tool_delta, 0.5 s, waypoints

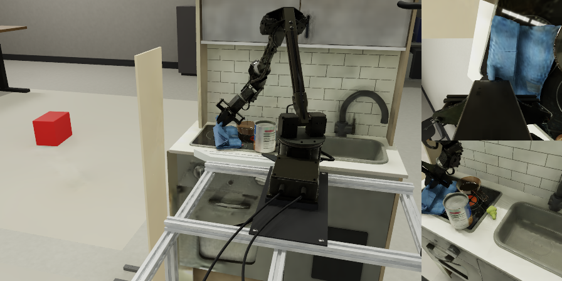R 33 387 1142, -67 74 -3, 74 67 8, 9. Camera 451, 0 37 93, 100 0 0

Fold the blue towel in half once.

R493504501500498501498
